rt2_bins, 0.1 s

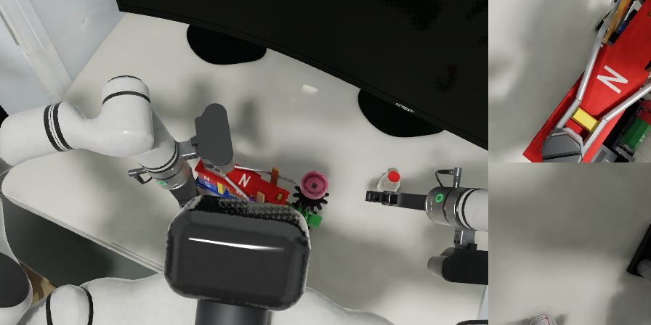R 315 -228 128, 36 36 -86, -12 93 34, 53. L 261 104 130, 2 -17 -98, -96 -28 3, 28. Camera -44 -20 981, 42 5 -91, 13 -99 0

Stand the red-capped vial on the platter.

0 141 123 123 110 131 139 37 130 132 123 131 128 157 138
